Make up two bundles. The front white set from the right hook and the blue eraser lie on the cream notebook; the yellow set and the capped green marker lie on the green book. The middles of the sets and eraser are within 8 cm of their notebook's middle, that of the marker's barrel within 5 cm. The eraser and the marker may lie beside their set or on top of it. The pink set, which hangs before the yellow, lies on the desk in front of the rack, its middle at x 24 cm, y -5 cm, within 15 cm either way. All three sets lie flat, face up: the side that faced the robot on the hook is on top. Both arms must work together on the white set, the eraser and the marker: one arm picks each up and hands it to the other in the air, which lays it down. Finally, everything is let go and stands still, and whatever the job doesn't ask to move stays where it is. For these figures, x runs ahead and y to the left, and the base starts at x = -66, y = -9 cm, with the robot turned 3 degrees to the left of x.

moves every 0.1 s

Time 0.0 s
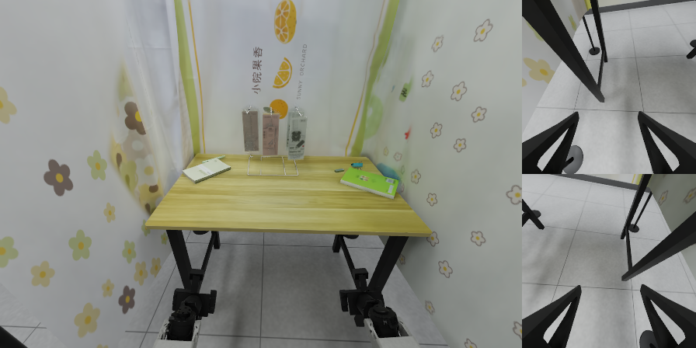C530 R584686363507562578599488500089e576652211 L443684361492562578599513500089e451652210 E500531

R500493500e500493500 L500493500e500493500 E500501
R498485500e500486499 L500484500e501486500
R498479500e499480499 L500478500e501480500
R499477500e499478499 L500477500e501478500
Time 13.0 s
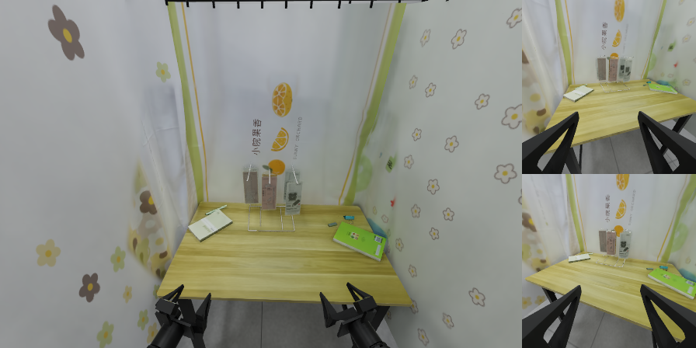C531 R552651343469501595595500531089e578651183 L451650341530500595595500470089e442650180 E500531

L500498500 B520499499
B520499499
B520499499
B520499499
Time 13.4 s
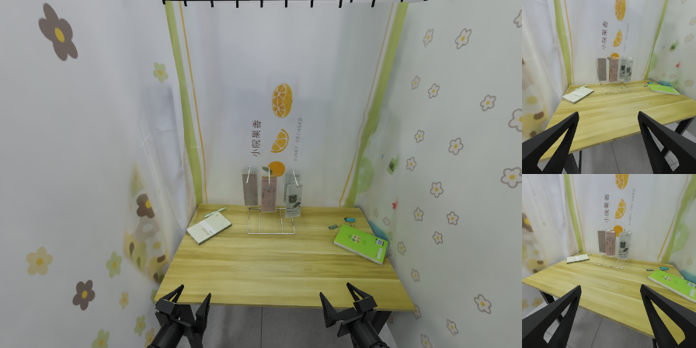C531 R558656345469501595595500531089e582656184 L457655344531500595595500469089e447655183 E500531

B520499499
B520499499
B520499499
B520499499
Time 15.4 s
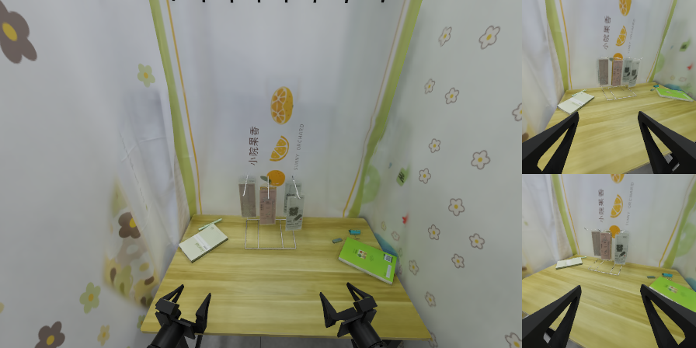C531 R553654343469501595595500531089e579654182 L452653341530500595595500470089e444653180 E500531

B520499499
B520499499
B520499499
B520499499
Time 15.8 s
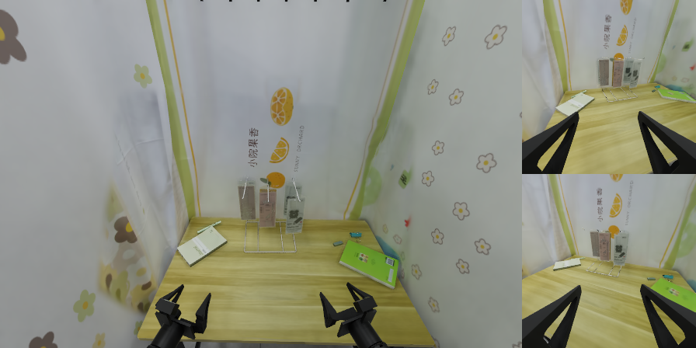C531 R553653343469501595595500531089e579653182 L453653341530500595595500470089e444652181 E500531

B520499499
B520499499
B520499499
B520499499
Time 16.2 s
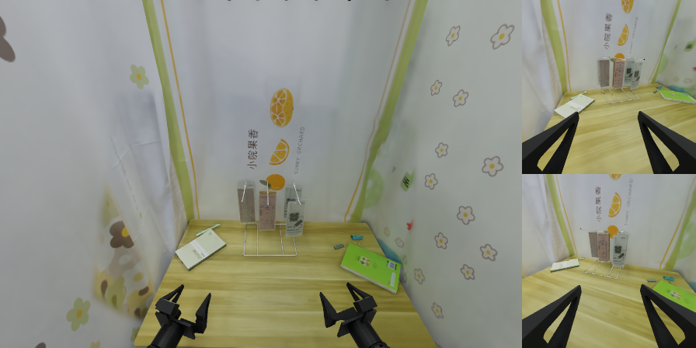C531 R553649341470501595595500530089e577650180 L452649340531500595595500469089e442649180 E500531

B520499499
B520499499
B520499499
B520499499
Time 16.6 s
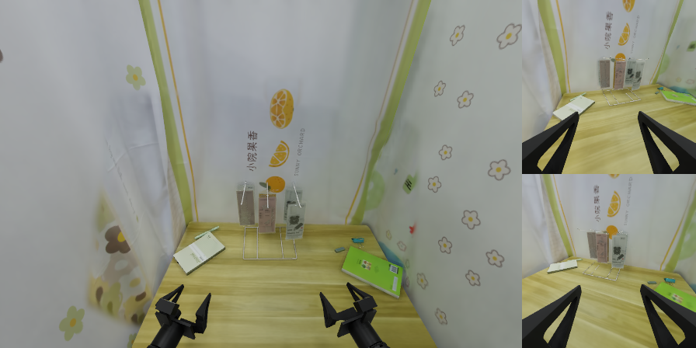C530 R551652346468501595595500532089e577653186 L450652344530500596596500470089e442652183 E500531

B520499499
B519498499
B519498499
B519499499
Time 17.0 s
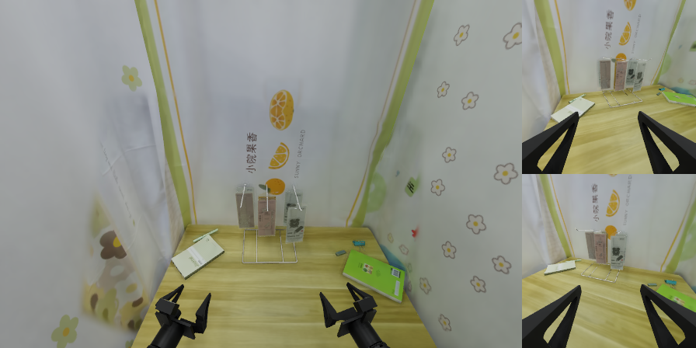C531 R553649342470501595595500530089e576649181 L452648341531500595595500469089e441648181 E500531

B520499499
B520499499
B520499499
B520499499
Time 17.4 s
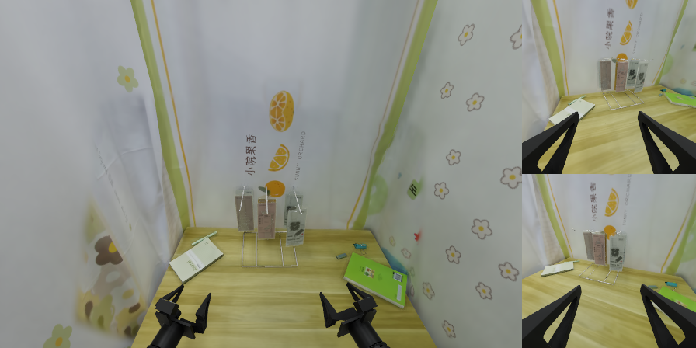C530 R554650343469501595595500531089e578651183 L453650342531500595595500469089e443649182 E500531

B520499499
B520499499
B520499499
B520499499
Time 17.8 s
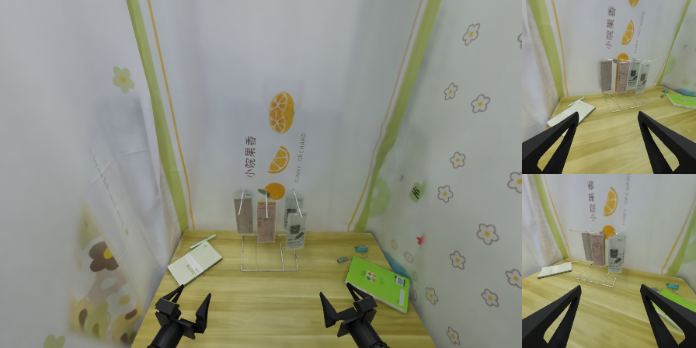C531 R553652341469501595595500531089e578653181 L452652340530500595595500470089e443651179 E500531

B520499500
B520499499
B520499499
B520499499
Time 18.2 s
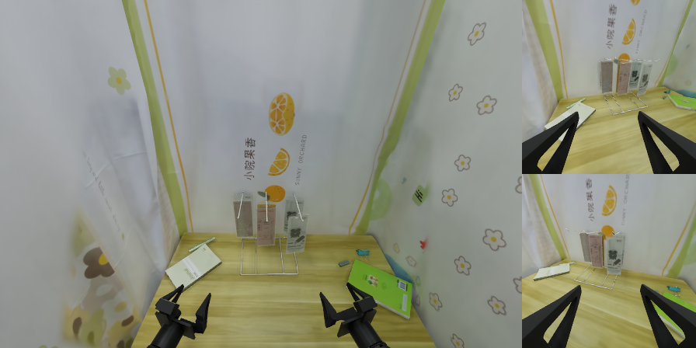C530 R556651344468501595595500532089e583652183 L456651342530500596596500470089e447651181 E500531

B520499499
B520499499
B520499499
B520499499
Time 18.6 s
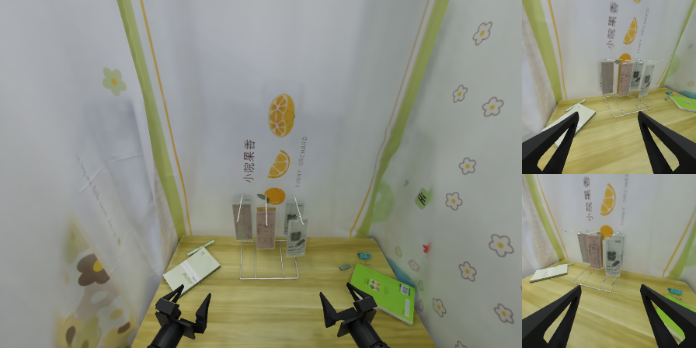C530 R555655344469501595595500531089e580655183 L454654342530500595595500470089e445654182 E500531

B520499499
B520499499
B520499499
B520499499
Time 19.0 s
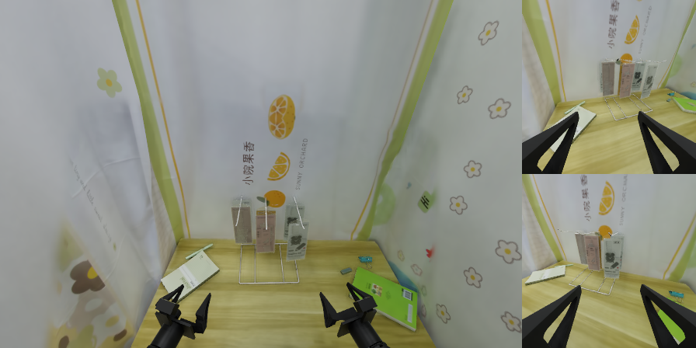C530 R554653341469501595595500531089e580653181 L453652340530500595595500470089e444652179 E500531

B519499499
B519499499
B519499499
B520499499
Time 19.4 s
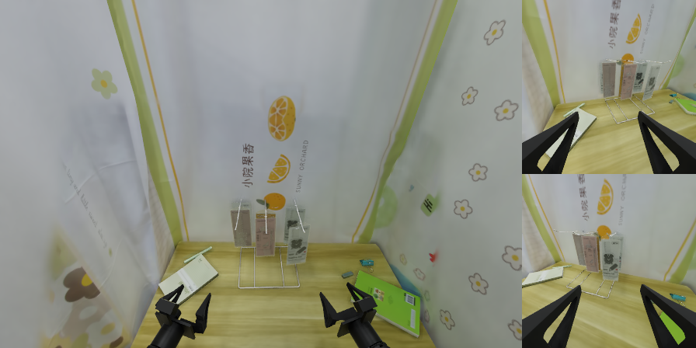C530 R554657346468501595595500532089e581657186 L453656343529500596596500471089e446656182 E500531

B520499499
B520499499
B520499499
B520499499
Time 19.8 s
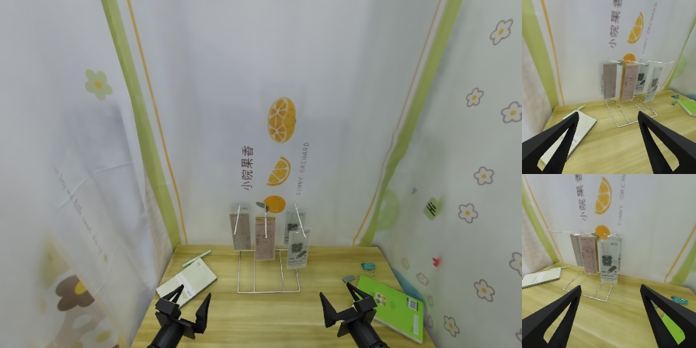C530 R556656346469501595595500531089e581656186 L455655344530500595595500470089e446655184 E500531

B520499499
B520498499
B520498499
B520499499
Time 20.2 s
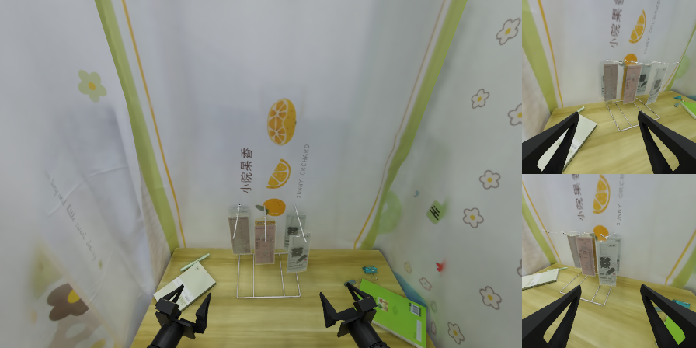C531 R555653343469501595595500531089e579653183 L454652343531500595595500469089e444652182 E500531

B520499500
B520499499
B520499499
B520499499
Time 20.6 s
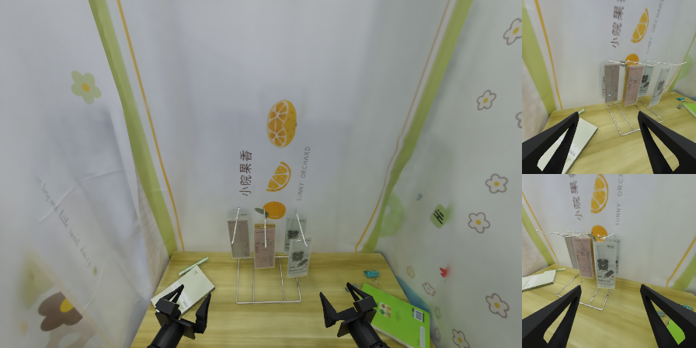C530 R553651345469501595595500531089e579651185 L452650344530500595595500470089e444650183 E500531

B520499499
B520499499
B520499499
B520499499
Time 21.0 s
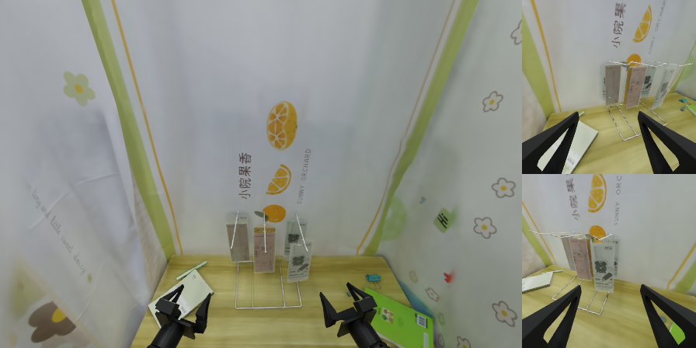C530 R557649344470501595595500530089e580650184 L456649344531500595595500469089e445648184 E500531

B515499500
B510499500
B505499500
hold
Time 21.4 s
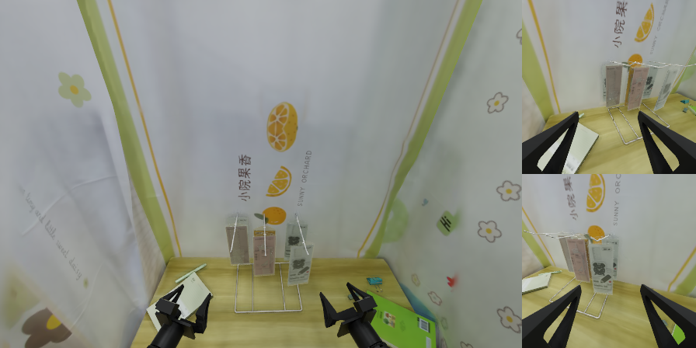C531 R554653344469501595595500531089e580654183 L453653342530500595595500470089e444652181 E500534

hold
hold
E500609
E500609
E500563
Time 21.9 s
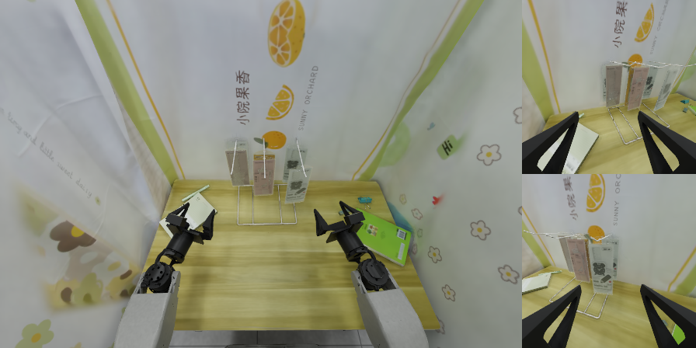C550 R553646341469501595595500531089e578646181 L452645340530500595595500470089e443645179 E500551

E500511
hold
hold
R501502506500496500460
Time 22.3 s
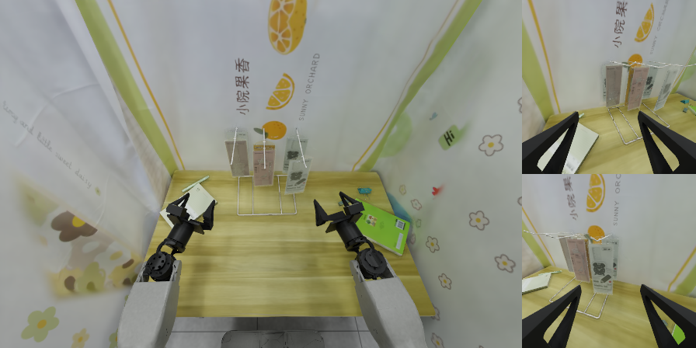C552 R553645341468501595595500532082e579646182 L452645340530500595595500470089e443644179 E500553

R501505512501493500460
R505513526502486500460 L500498500
R507510523501488500480
R513513529501488499500
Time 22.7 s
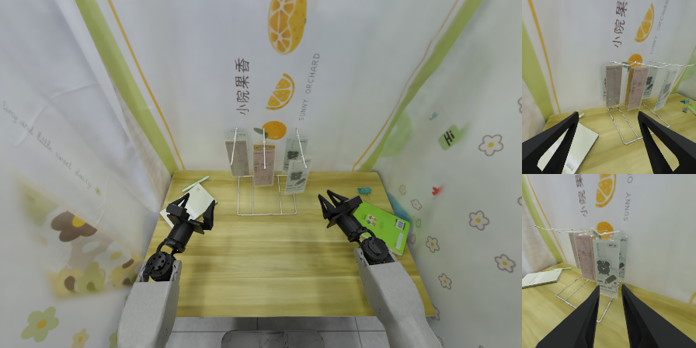C552 R553650348451498587587501549033e587647192 L452645340530500595595500470089e443644179 E500553

R508506522502490500500
R506516526501487499500
R504508522501487500500
R506513526500486499500
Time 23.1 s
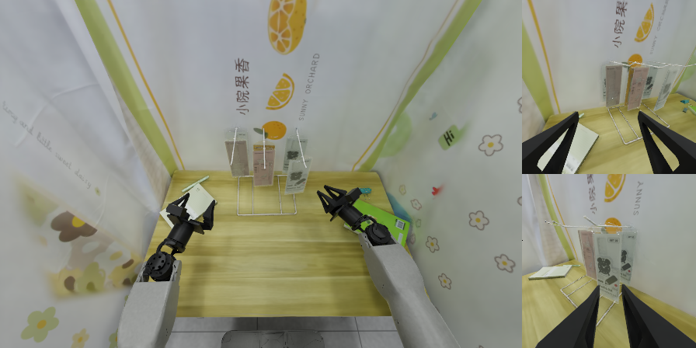C552 R553655356435497576576501565033e594647206 L452645340530500595595500470089e443644179 E500553

R510508525501488500500
R511509528501486499500
R508506521501487499500
R507507522500486499500
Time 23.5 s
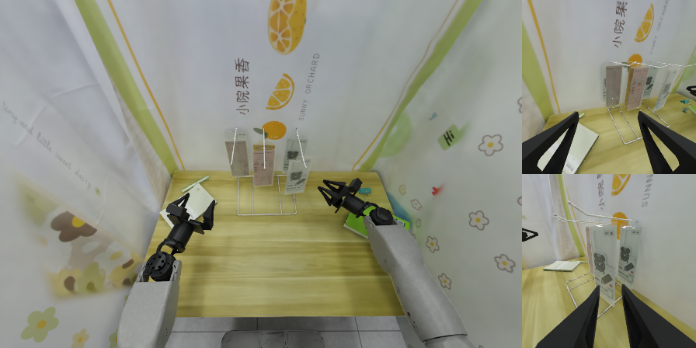C552 R555659364421496562562500579033e600645223 L452645340530500595595500470089e443644179 E500553

R508504520501488499500
R508506521500487498500
R508502518500487499500
R508503519500487499500
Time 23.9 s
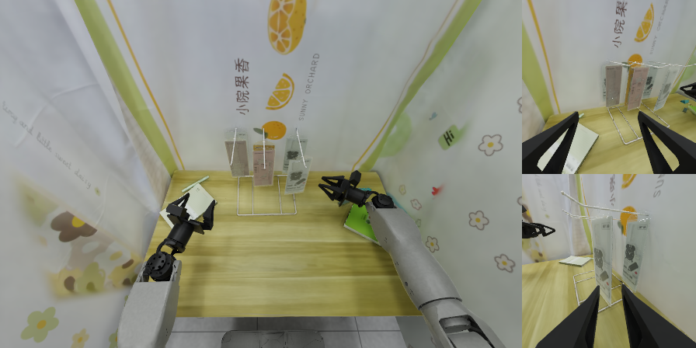C552 R556663369410497544544500590033e602641239 L452645340530500595595500470089e443644179 E500553

R509501518500488499500
R507503518499488498500
R505499515500490499500
R504500517500487499500
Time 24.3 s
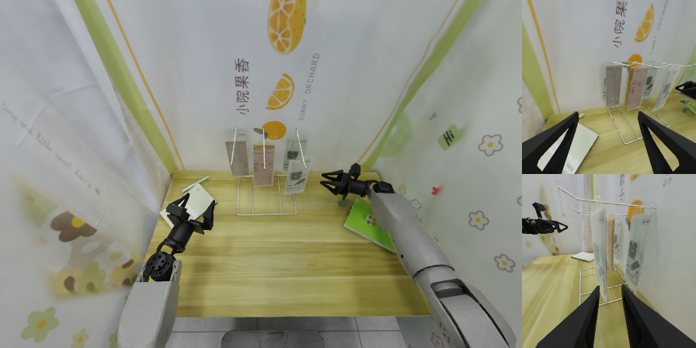C552 R559665374404499527527500596033e602635255 L452645340530500595595500470089e443644179 E500553

R494501514500487499500
R486503512499489499500e487480539
R481496509500495500500
R484494504
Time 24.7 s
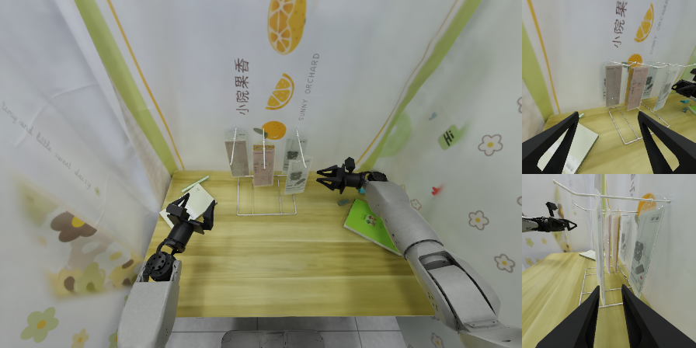C552 R553665377401500515515499599033e598630267 L452645340530500595595500470089e443644179 E500553

R494499499
R499502498
R502502499
hold
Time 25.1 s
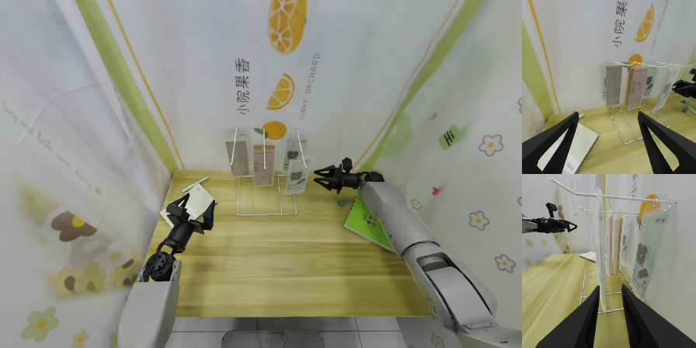C552 R552665377401499515515500599033e597631266 L452645340530500595595500470089e443644179 E500553

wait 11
R500498500
hold
hold
R500498500
hold
R500498500
R500498500
R500498500
R499498500
R499498500
R496498499
R493498499
R483499496
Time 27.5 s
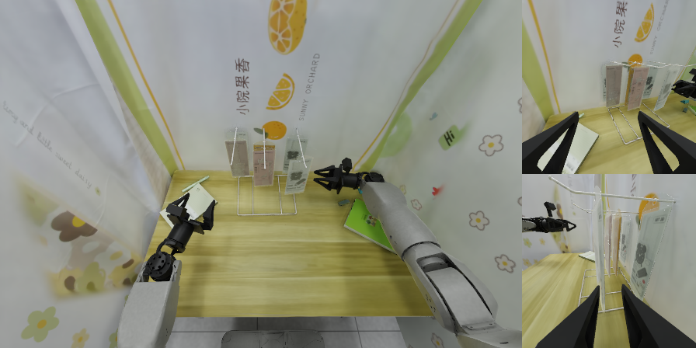C552 R551665377401500516516499599033e597631265 L452645340530500595595500470089e443644179 E500553

R475499495
R470499493
R468499493
R475499495
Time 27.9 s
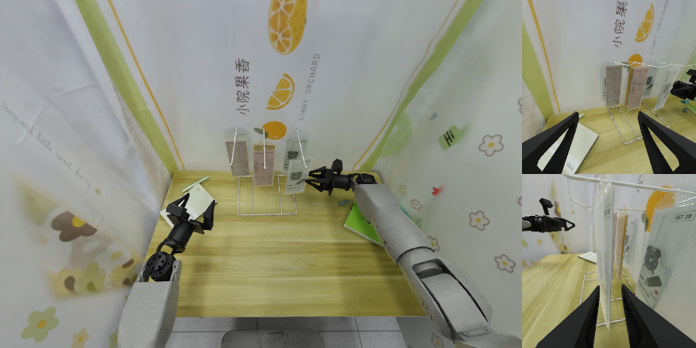C552 R542666375401500516516499599033e595633263 L452645340530500595595500470089e443644179 E500553

R484498497
R492498499e502498500
R496498499e503497500
R501498499
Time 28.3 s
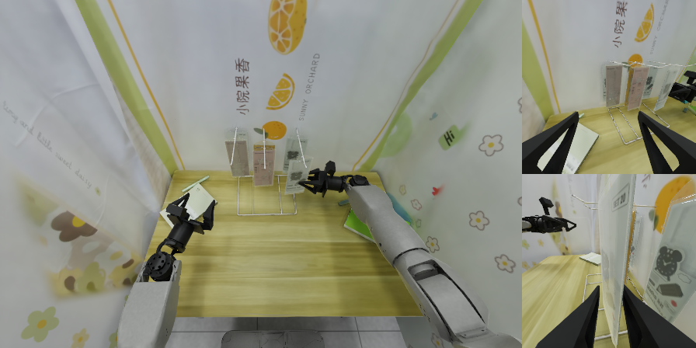C552 R537667374401500515515500599033e594634262 L452645340530500595595500470089e443644179 E500553

R503497501
R502497501
R500497500
R500497500
R500498500
R500498500
hold
hold
R500498500
R500498500
R500498500
hold
R500498500
R500498500
hold
hold
R500498500
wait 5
R500498500500500500495
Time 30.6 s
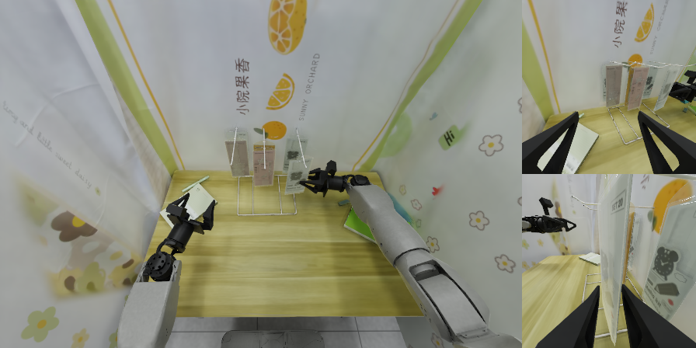C552 R538666374401500515515500599032e595634262 L452645340530500595595500470089e443644179 E500553

R500498500500500500495
R500499500500500500495
R500499500500500500495
R500499500500500500495
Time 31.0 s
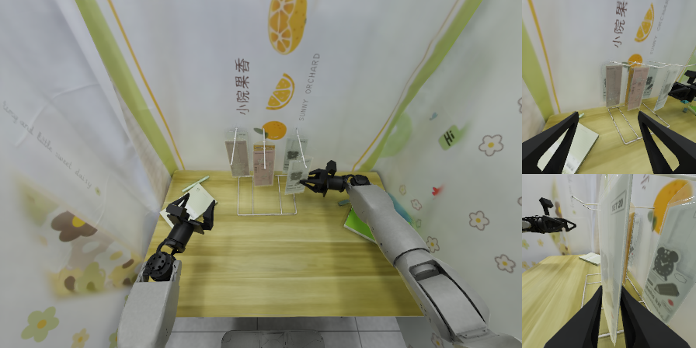C552 R538666374401500515515500599025e595634262 L452645340530500595595500470089e443644179 E500553

R500499500500500500495
R500499500500500500495
R500498500500500500495
R500498500500500500495
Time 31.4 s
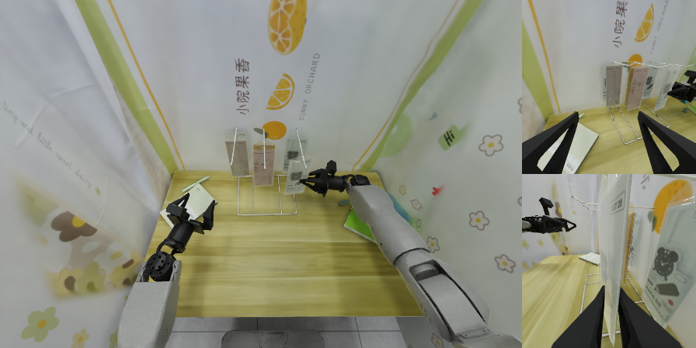C552 R538666374401500515515500599016e595634262 L452645340530500595595500470089e443644179 E500553

R500499500500500500495
R500498500500500500495
R500498500500500500495
R500498500500500500495
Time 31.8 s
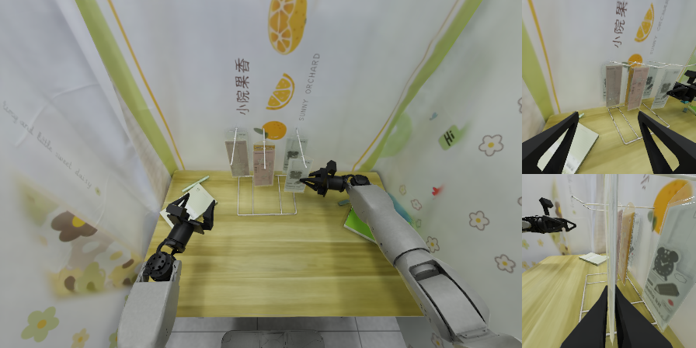C552 R538666374401500515515500599008e595634262 L452645340530500595595500470089e443644179 E500553

R500499500500500500495
R500498500500500500495
R500498500500500500495
R500498500500500500495
R500499500500500500509
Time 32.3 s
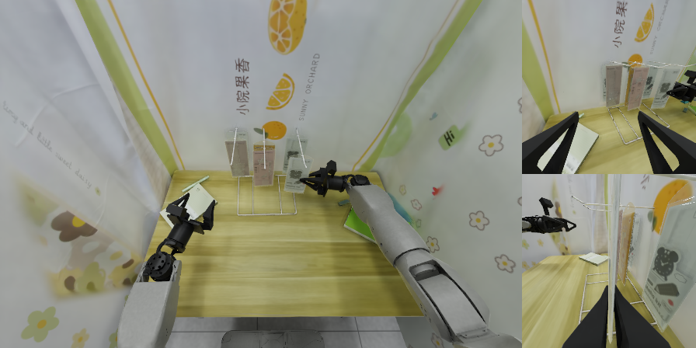C552 R538666374401500515515500599007e595634262 L452645340530500595595500470089e443644179 E500553

hold
R500498497
R500498493
R501497485
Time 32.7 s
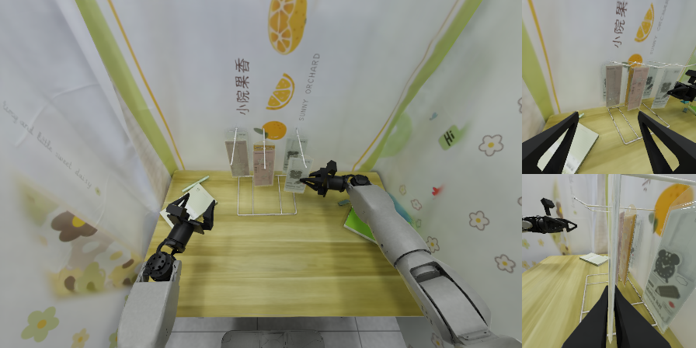C552 R538665373401500515515499599007e596635260 L452645340530500595595500470089e443644179 E500553

R502500477
R502499474
R502496476
R502492479
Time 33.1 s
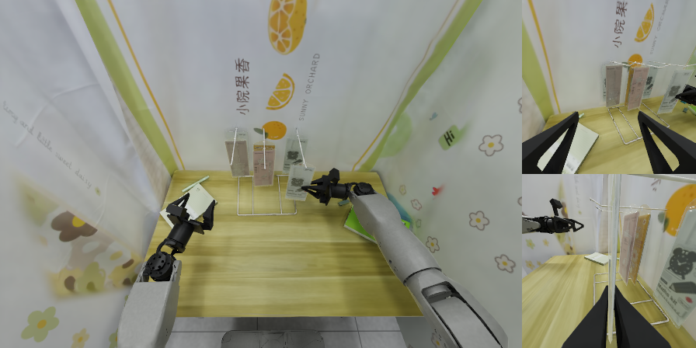C552 R538665363401500515515500599007e600638250 L452645340530500595595500470089e443644179 E500553

R502490480
R502493479
R502496478
R502500482
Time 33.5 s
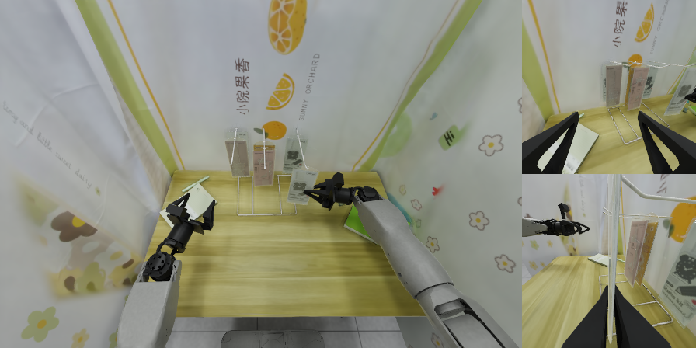C552 R539662356401500515515499599007e604639243 L452645340530500595595500470089e443644179 E500553

R501501487
R500499495
R500496500
R500495502
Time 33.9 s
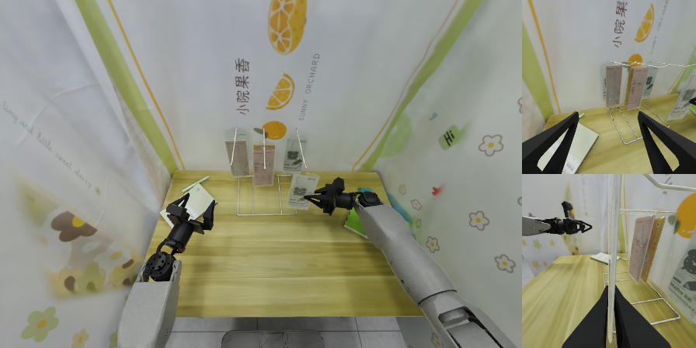C552 R539664353401500515515500599007e605640240 L452645340530500595595500470089e443644179 E500553

R500495502
R500496501
R500496501
R500497501
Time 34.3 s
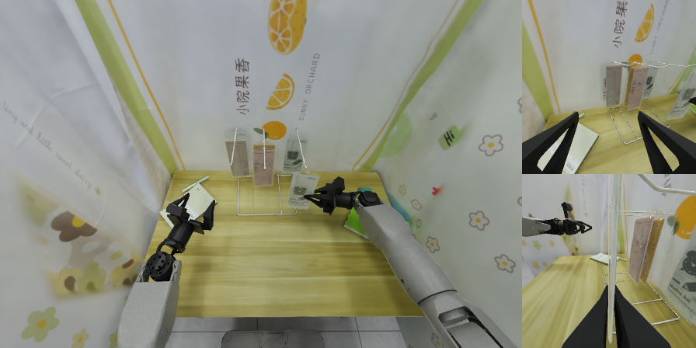C552 R539663354401500515515500599007e605640240 L452645340530500595595500470089e443644179 E500553

R500498501
R500498500
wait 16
R500498499500500500490 L505500499500504500460
R500498498 L510503498500508500460
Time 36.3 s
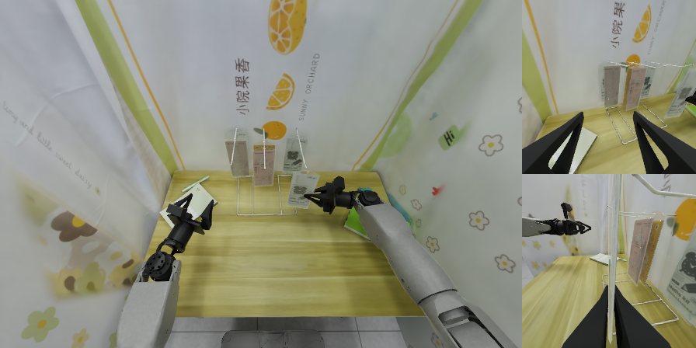C552 R539663354401500515515500599007e605640240 L453644339532500595595499468074e443644179 E500553

R501498495 L520507497500516500464
R500499492 L528512496499523499484
R492501487499497500494 L533514495499529500500
R484501484499495500494 L531511497500531501500
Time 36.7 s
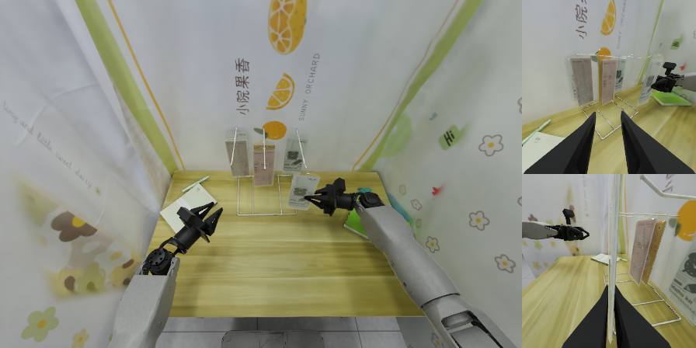C552 R538662351401500514514500599007e606640238 L467652335565500576576496435037e431643185 E500553

R475499482500493501494 L527511499501529501500
R468499480500491501494 L524509501502527501500
R466498480500490500494 L523510501502527501500
R464497479500490500494 L525509500503528501500
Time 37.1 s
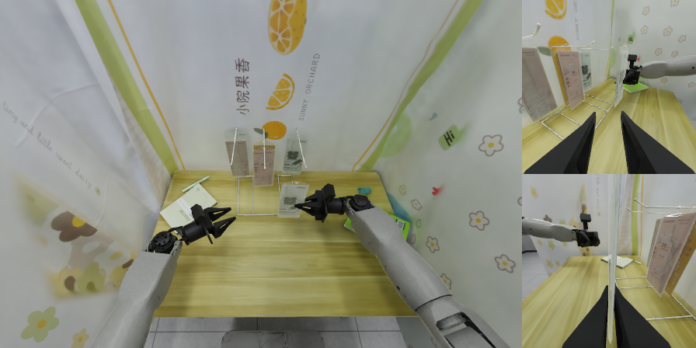C552 R527663343400500503503501600007e604641237 L478658331591500542542498409037e421642201 E500553

R469494483501491500494 L523507503503525501500
R474494486502491500494 L522505505503523501500
R480495489501493500494 L525502506502516501500
R483495492501494500494 L528500508502509501500
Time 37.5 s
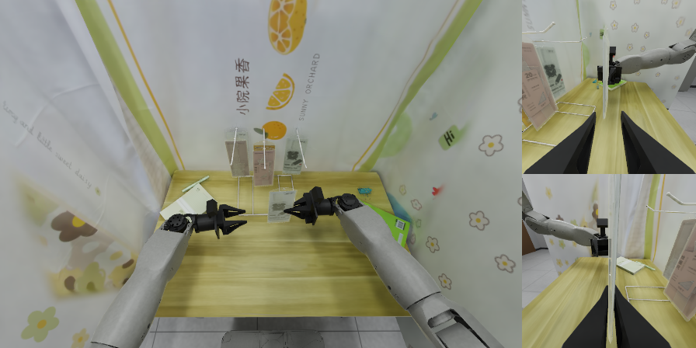C552 R518662337400500492492500600007e601642239 L488661332599501515515500401037e420642217 E500553

R487497493501496500494 L522496507502504500500
R491498495501497500494 L517498503
R495498497 L508499501
R497499498 L503498501
